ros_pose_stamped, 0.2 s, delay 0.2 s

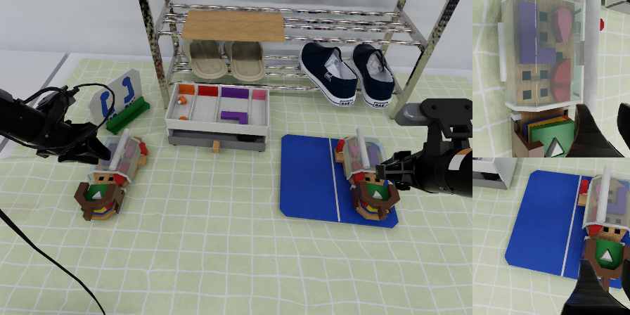R 292 -231 201, 62 14 -77, 14 -99 -6, 25. L 363 303 105, 24 -49 -83, -1 -86 51, 27. Camera -20 18 579, 64 1 -77, 5 -100 2
right_pose: {position: {x: 0.2918, y: -0.2314, z: 0.2014}, orientation: {x: -0.940, y: -0.058, z: -0.332, w: 0.052}}
right_gripper: {position: 0.0253}
left_pose: {position: {x: 0.3634, y: 0.3025, z: 0.1052}, orientation: {x: 0.957, y: 0.027, z: 0.120, w: 0.261}}
left_gripper: {position: 0.0273}

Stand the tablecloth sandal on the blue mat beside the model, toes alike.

right_pose: {position: {x: 0.2695, y: -0.2784, z: 0.2016}, orientation: {x: -0.938, y: -0.040, z: -0.345, w: 0.011}}
right_gripper: {position: 0.0259}
left_pose: {position: {x: 0.3634, y: 0.3025, z: 0.1050}, orientation: {x: 0.958, y: 0.027, z: 0.119, w: 0.261}}
left_gripper: {position: 0.0282}
